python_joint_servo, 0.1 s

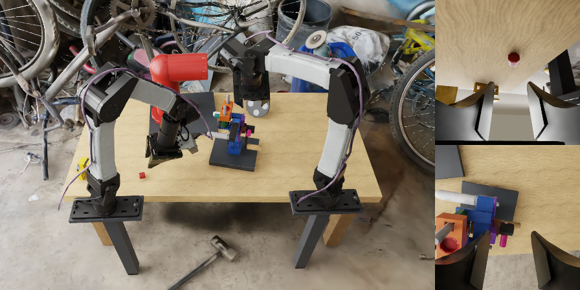R joints 47 94 84 -63 28 45, 271 -119 631, 52 -11 -85, -6 -99 10, 55. L joints -46 104 56 -56 -9 29, 176 213 474, -5 27 -96, -97 -26 -2, 44. Camera -578 26 1402, 66 -3 -75, -4 -100 0
right.servo_j([0.827, 1.642, 1.474, -1.091, 0.482, 0.777])
right.gripper.move(0.055)
left.servo_j([-0.795, 1.810, 0.984, -0.982, -0.154, 0.498])
left.gripper.move(0.044)

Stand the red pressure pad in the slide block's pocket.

right.servo_j([0.826, 1.631, 1.471, -1.092, 0.479, 0.775])
left.servo_j([-0.795, 1.833, 0.967, -1.019, -0.169, 0.511])
